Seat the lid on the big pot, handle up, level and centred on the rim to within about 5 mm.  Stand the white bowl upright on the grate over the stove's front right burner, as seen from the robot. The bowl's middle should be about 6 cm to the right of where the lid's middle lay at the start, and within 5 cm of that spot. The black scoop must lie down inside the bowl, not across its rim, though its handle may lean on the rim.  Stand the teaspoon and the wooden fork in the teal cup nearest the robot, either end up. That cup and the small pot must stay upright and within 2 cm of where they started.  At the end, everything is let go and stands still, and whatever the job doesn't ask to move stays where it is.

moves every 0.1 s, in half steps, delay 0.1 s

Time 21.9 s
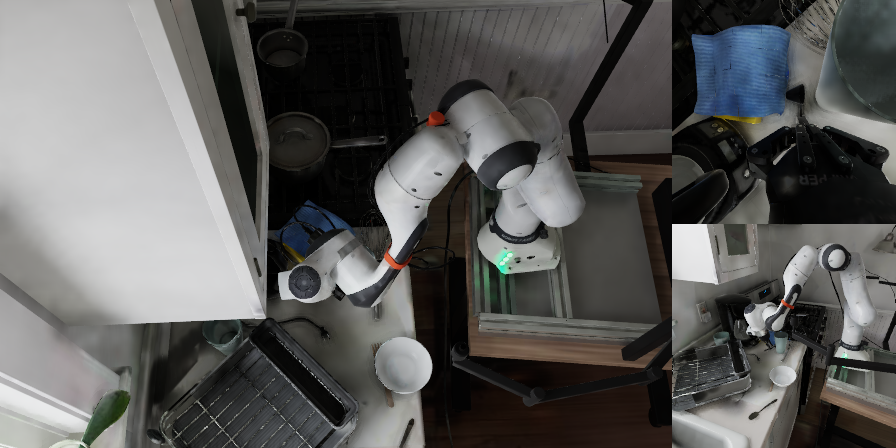C562 R493853394511592539579516441002e567715408

R450438390486508497498
R472434373477512493498
R513436363463516490498
R541436361453518488498
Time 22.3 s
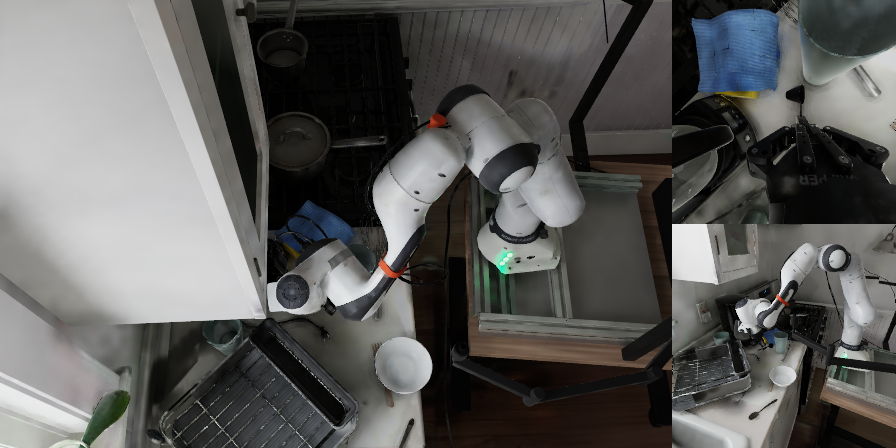C562 R489846380513594531576511436002e567715407

R566432365445520487498
R574426370442520490498
R583424376438520493498
R590426380438520493498
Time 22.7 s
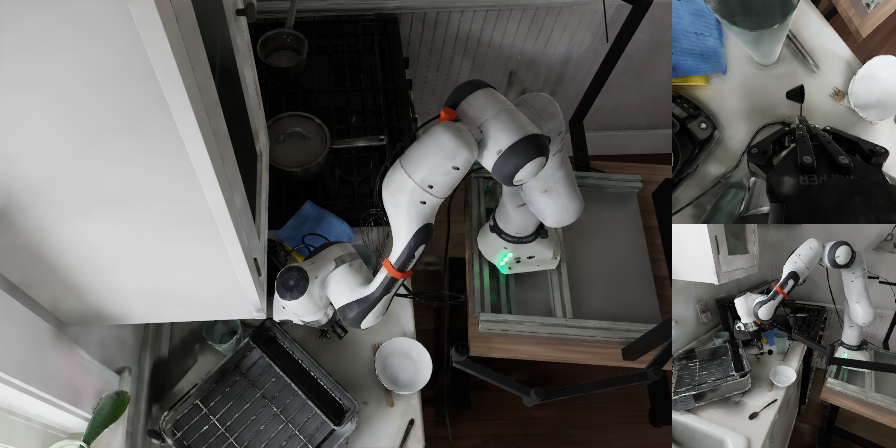C562 R499840358522598504567488427002e572712409

R602436387438520495498
R609442392439520496498
R621470421445518498498
R628492447449516499498
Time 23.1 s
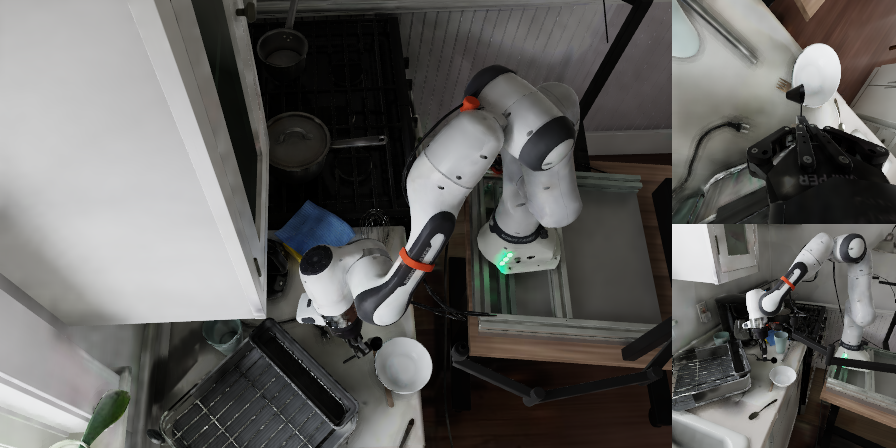C562 R517833337526591468555459427002e582706412

R613510480461512502498
R594518500470508505498
R552504505480504507498
R519488501486502508498
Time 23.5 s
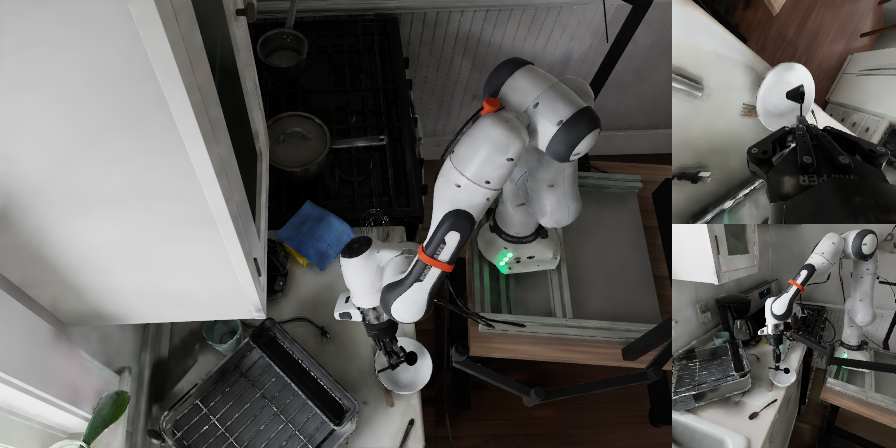C562 R534838335526585453549447431002e589703413

R494474493490500509498
R484468485491500507498
R483470483491498507498
R485472483491498507498
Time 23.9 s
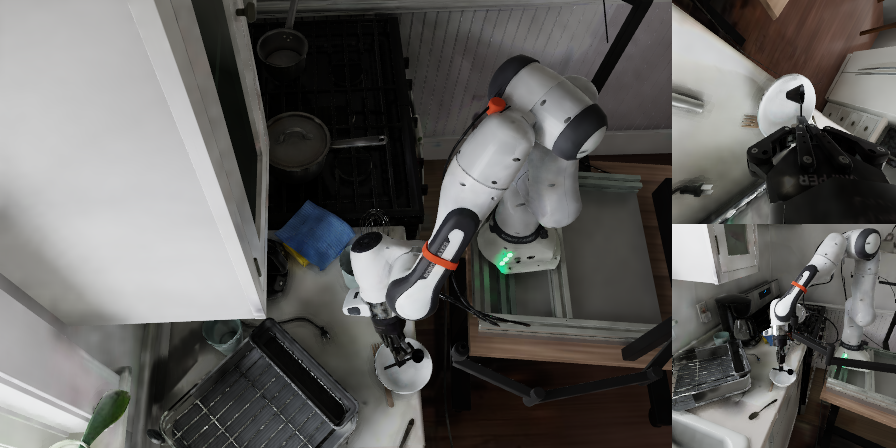C562 R536839337524584452549446431002e591702413

R489476485493498506498
R492482488
R495490492
R496496494
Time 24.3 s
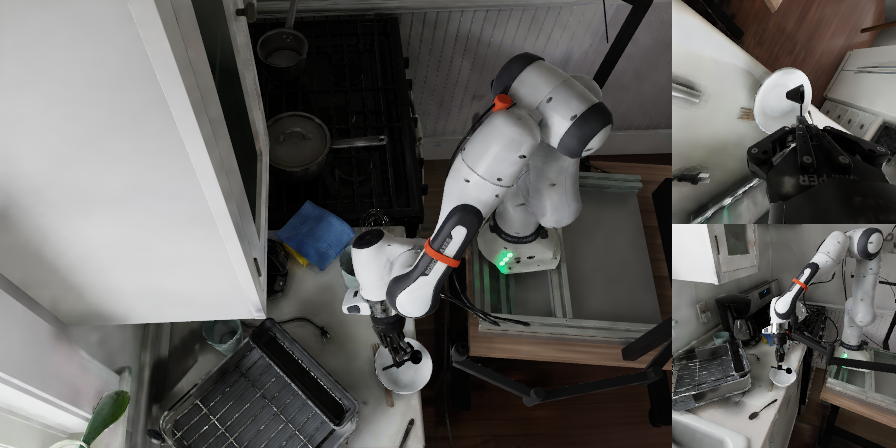C562 R535836336522584450551446433002e593701414

R497502497
R499504497
R499504497
R501504498
R501504498
R501504498
R501504498
hold
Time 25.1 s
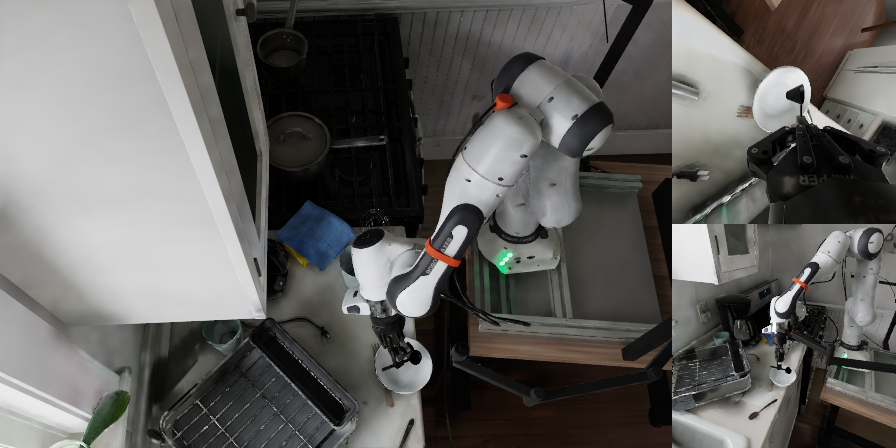C562 R535836335522583449551446433002e593701414

hold
hold
hold
hold
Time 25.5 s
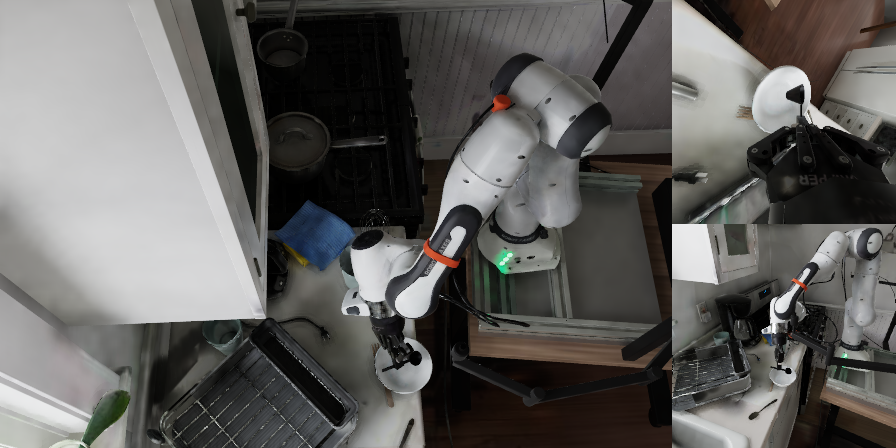C562 R535836335522583449551446433002e592701414

hold
R499524502
R501550503
R501564503
R497572503
R496554500
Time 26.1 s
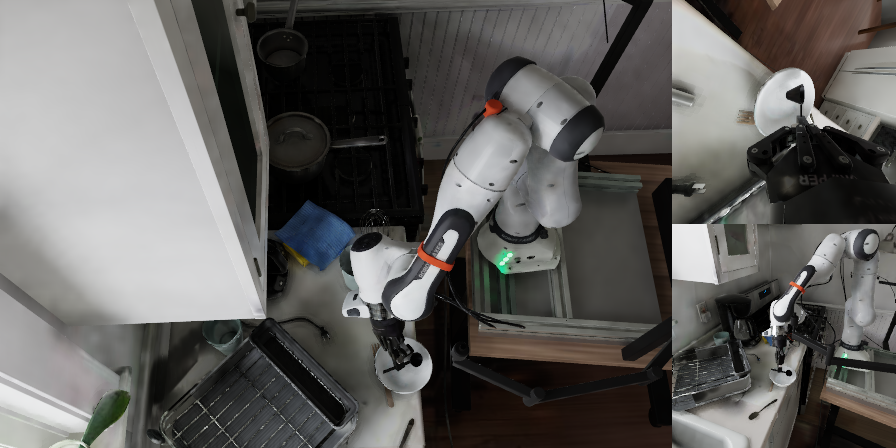C562 R536842335524582449550444434002e589703412

R493534497
R491516496501502503520
R491506496502502505520
R494506500502502505519
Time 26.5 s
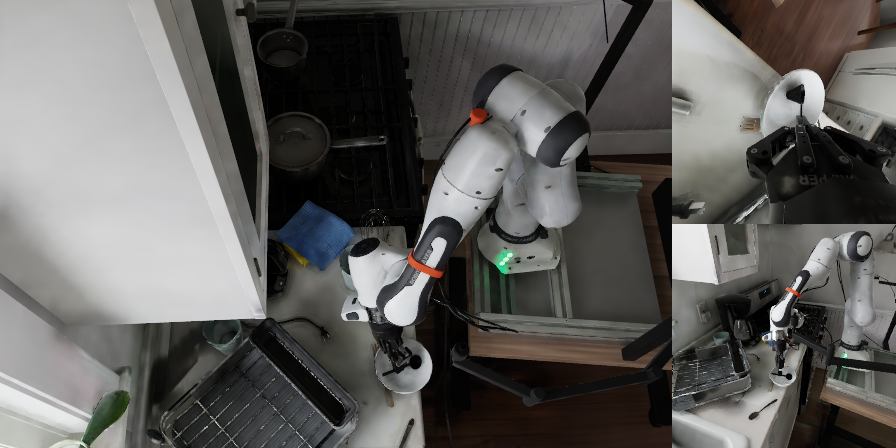C562 R536846335525582448550444434008e584705411

R496506500502502505510
R497506501
R502504501
R504504501
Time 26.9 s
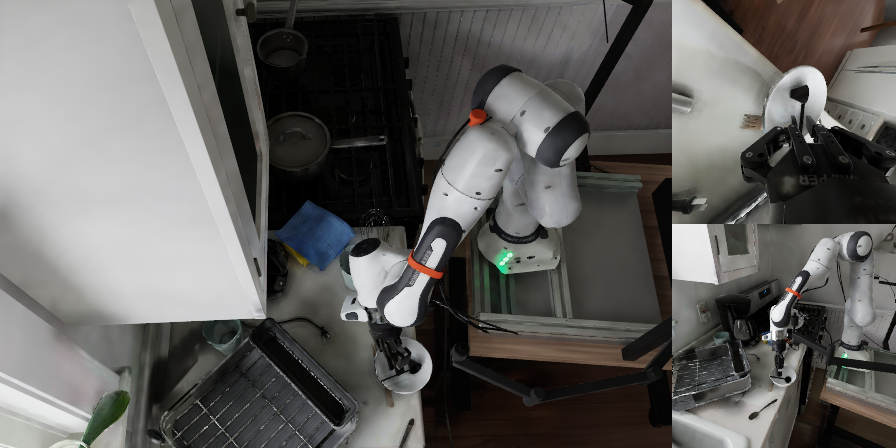C562 R535846335523583449550445433023e584705411

R504502501
R504500501
R503500503
R503500503
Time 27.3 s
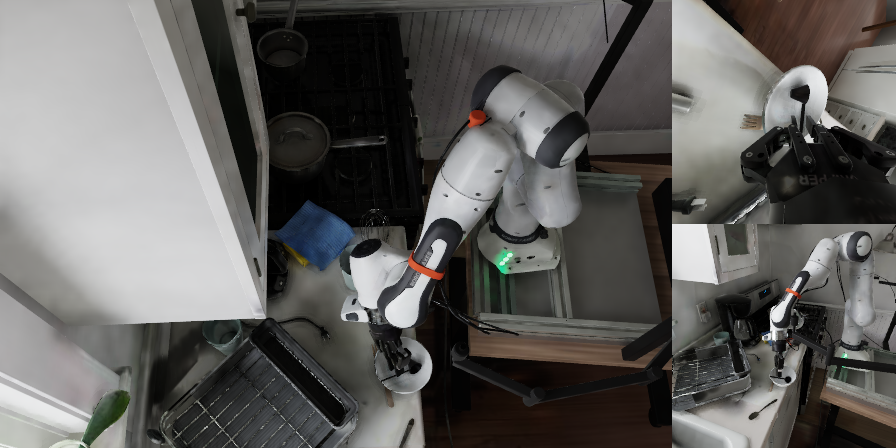C562 R535847335522583449551445433023e584705411

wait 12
R490474513501492498500
R482450525503486497500
R458446552509458493507
R435450573515436489507
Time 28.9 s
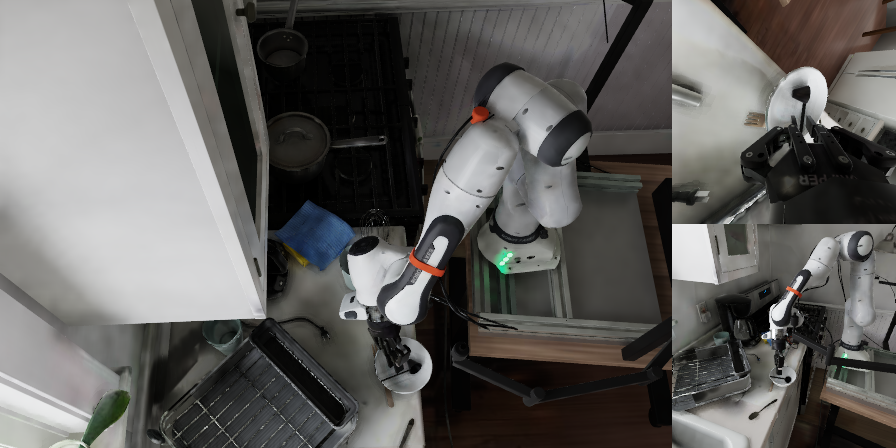C562 R534844337525584451555446436023e585704412

R423472575516436487508
R421496570517444485500
R444516540512464485500
R466526517507478488500
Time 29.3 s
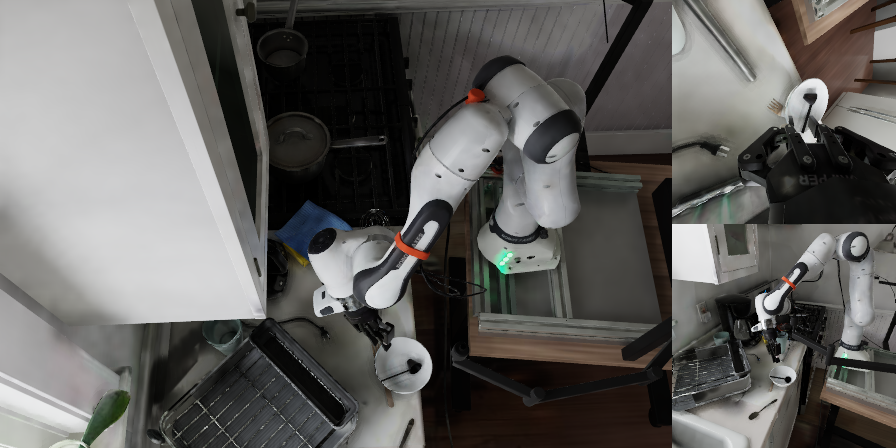C562 R524836349540586468571449452032e581705414

R483526504504488491500
R490520505505492493500
R493512506504494495500
R493508506504496495500
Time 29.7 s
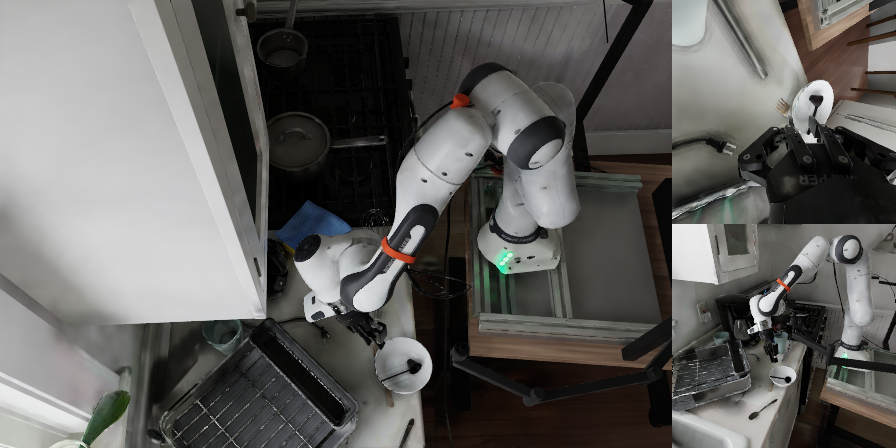C562 R523839349543585470572448455032e576708413

R492506503502498494500
R495506502
R495506502
hold
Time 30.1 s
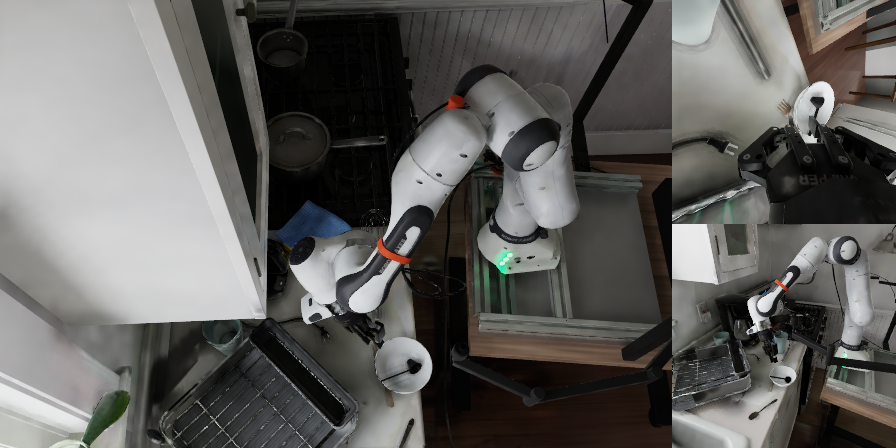C562 R522839350545585472572447456032e575709413

hold
R503498497
R503496497
R503496499
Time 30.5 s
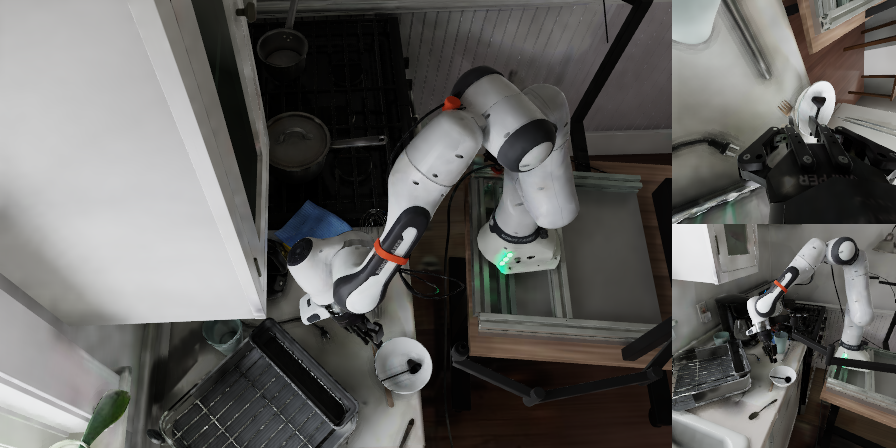C562 R521840349546584472571446455032e574709413

hold
R500498504
R500498504
R501498503
R501498503
R501498503
R512516496
R521534491
R529552486
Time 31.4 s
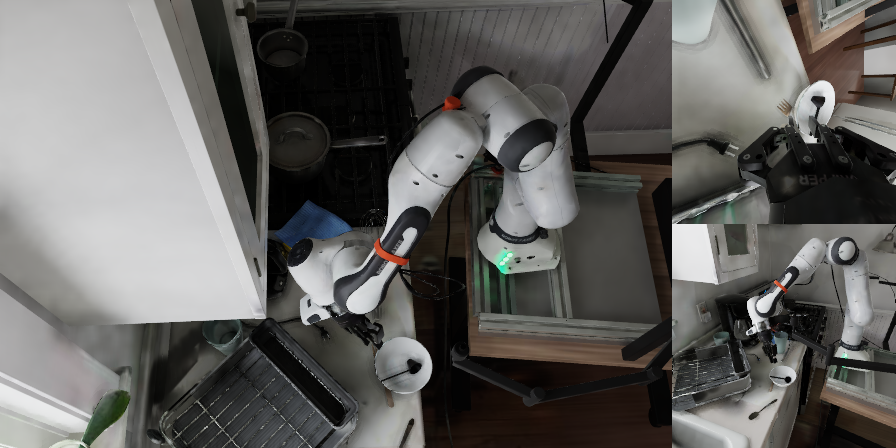C562 R522840349546584472571446455032e573709413

R531566480
R523556479
R514540482
R504524484497502503468
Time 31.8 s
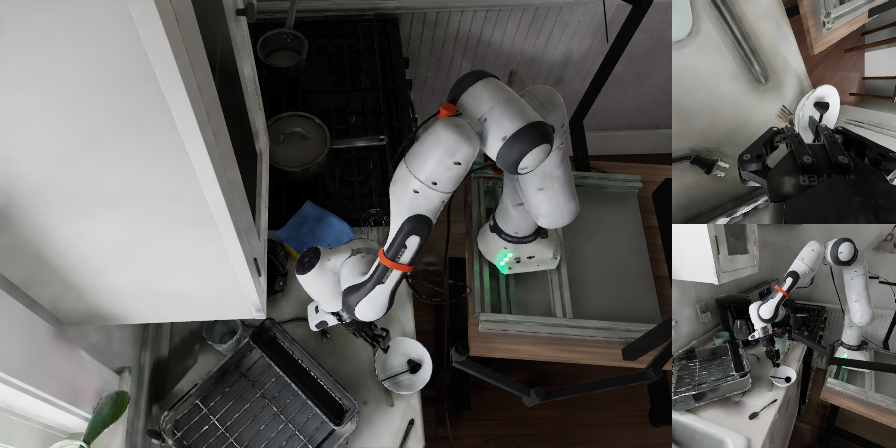C562 R526847348546584473571447455032e572710412

R501516487497502503468
R500516489497502503471
R504514491497502501480
R505512493498500499489
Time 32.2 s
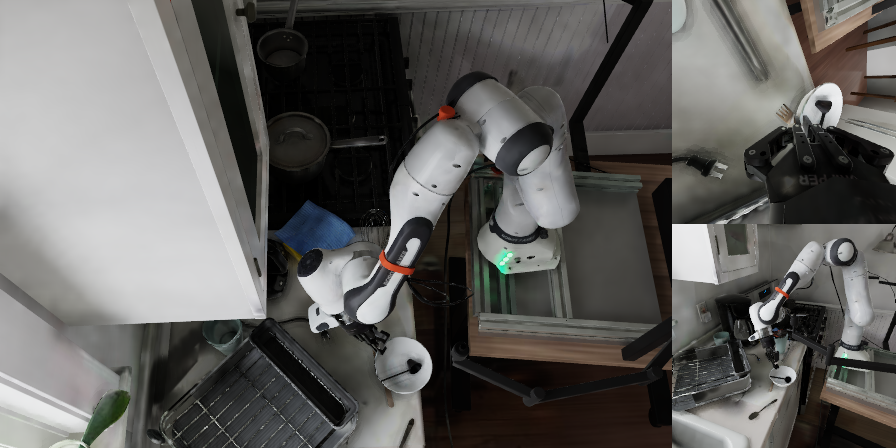C562 R526847347545585473572447454008e572711412

R505512498
R502510501
R502510501
R502510501
R501510503
